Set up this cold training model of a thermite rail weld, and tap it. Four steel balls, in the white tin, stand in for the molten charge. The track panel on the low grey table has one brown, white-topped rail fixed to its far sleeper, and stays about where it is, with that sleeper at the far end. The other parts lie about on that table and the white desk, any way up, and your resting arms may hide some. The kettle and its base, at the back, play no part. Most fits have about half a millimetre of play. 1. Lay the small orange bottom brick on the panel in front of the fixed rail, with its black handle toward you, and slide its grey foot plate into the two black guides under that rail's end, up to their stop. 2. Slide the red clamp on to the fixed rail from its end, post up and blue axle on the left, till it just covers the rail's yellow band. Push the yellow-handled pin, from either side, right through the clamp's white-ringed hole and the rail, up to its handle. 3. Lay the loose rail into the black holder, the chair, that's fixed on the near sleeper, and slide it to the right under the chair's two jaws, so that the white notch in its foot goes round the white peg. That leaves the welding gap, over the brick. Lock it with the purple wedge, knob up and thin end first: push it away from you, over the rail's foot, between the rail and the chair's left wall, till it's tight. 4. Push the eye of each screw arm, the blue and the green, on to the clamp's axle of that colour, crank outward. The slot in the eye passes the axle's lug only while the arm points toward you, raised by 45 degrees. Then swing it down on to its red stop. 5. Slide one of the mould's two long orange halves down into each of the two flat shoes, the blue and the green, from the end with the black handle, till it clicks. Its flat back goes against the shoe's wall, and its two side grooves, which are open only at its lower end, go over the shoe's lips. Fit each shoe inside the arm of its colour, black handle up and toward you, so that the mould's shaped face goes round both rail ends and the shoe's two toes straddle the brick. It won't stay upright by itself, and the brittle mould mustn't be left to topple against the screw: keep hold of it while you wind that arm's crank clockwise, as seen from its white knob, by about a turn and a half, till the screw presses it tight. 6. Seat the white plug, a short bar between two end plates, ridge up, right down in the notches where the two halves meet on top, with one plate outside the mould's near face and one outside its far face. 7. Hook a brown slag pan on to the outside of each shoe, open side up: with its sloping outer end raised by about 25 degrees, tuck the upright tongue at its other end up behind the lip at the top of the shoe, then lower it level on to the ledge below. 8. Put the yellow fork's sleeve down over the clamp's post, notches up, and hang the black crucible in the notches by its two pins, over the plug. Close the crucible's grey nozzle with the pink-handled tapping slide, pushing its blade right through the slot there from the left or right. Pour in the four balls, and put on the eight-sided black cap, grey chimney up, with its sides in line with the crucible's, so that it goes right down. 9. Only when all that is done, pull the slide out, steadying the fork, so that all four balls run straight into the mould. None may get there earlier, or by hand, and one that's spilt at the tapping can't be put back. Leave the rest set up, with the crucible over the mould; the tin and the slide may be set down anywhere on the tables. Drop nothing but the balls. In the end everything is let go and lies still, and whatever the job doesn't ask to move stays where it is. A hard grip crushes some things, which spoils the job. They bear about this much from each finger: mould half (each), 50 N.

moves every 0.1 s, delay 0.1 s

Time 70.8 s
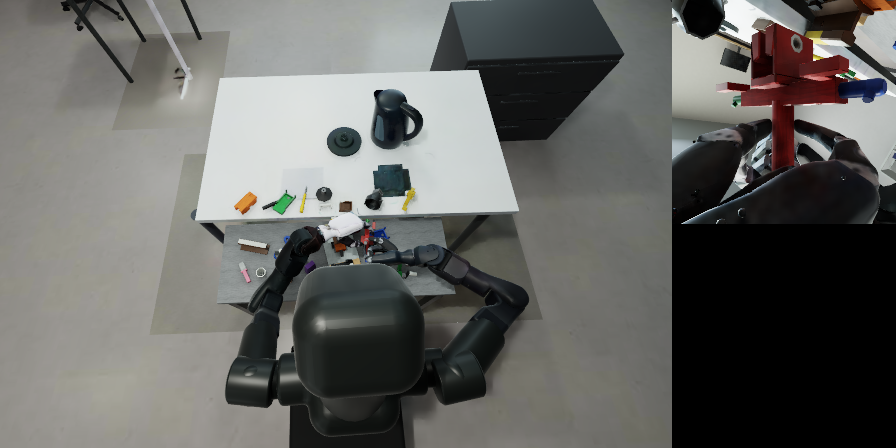C567 R520751341441515580429538441016e613723286 L519742340557579479573463557041e438750288

R501500502
L498497501
L496495502
L494491503
L491489504
L488485506
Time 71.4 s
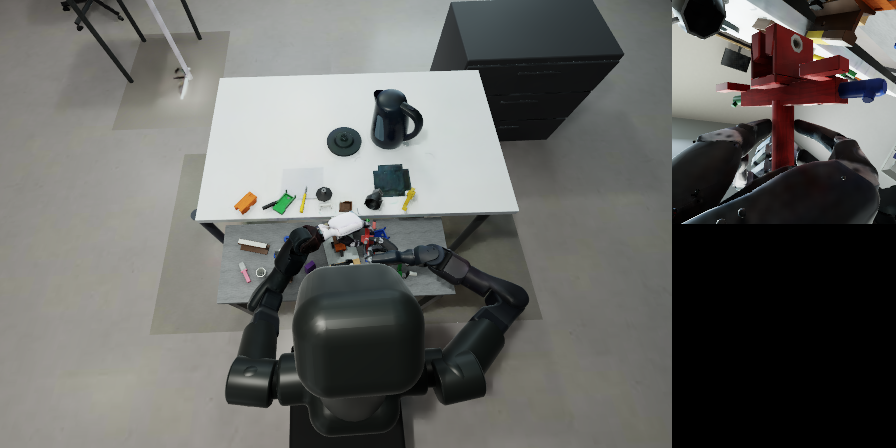C567 R520751341442515580429538441016e613723286 L518740340557579479574463557042e438749290

L486482506
L490487505
L495494504
hold
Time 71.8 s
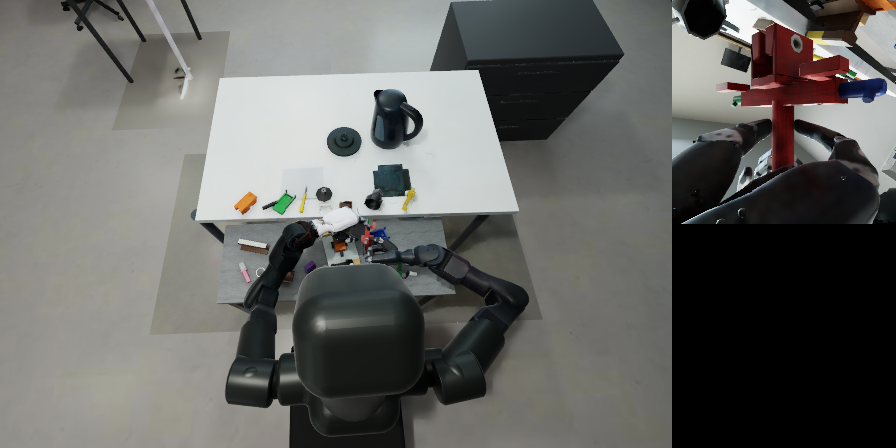C567 R520751341442515580429538441016e613723286 L514735342557580479573462557042e435747292

hold
hold
L489502498499497497500
L480503497499494494500
R495502500499506503490 L468505495499490491500
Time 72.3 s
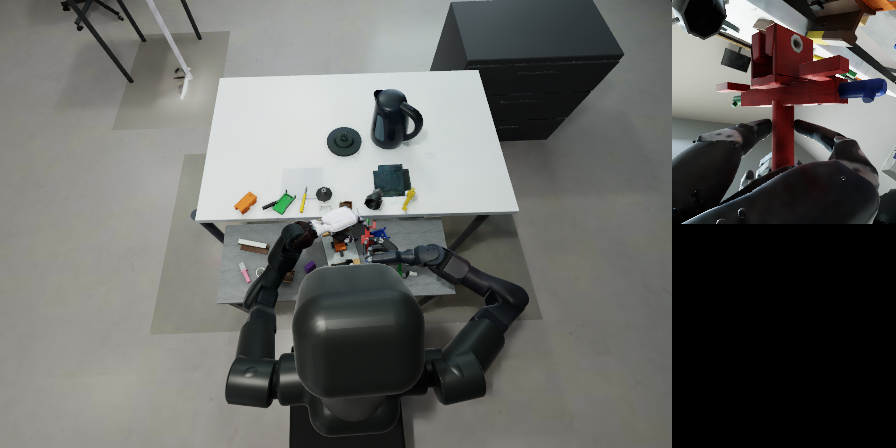C567 R520751341442515580429538441016e613723286 L514734341558579480573462557042e435747291

R489504500498512505490 L462506493499489490500
R487505496498509505490 L469507493498491492500
R485508491497508505490 L469506493498491493500
R488508495496511505490e491514496 L466503492499490491500
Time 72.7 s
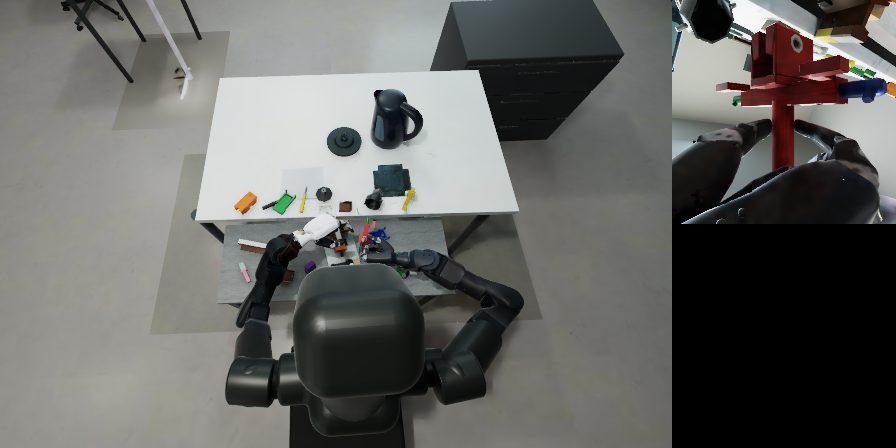C567 R518751343452513587420534451016e611728284 L501736339570571488559454566042e428754278

R488507494496510504490e492511498 L467503493500490492500
R487507493496509504490 L465506493499489493505
R486506495497511505490 L464502491499489491505
R487505494497509505490 L468502492499490492500
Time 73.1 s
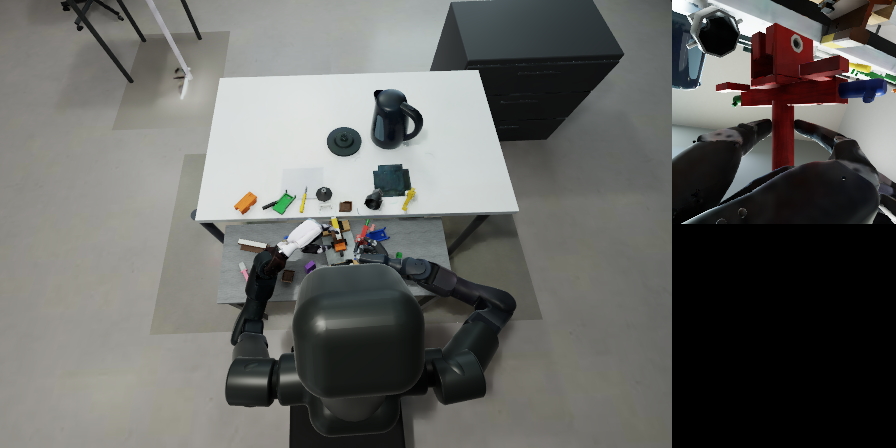C567 R515753343467514593411529464016e608733283 L489735336578562497544448573043e424759266

R486506493496510505490e486513500 L467504493499490493500
R486506495496512505490e484513502 L464502493499489491500
R486504495497509504490 L467503495499490492500
R484503495497508505490 L467505495498490493500
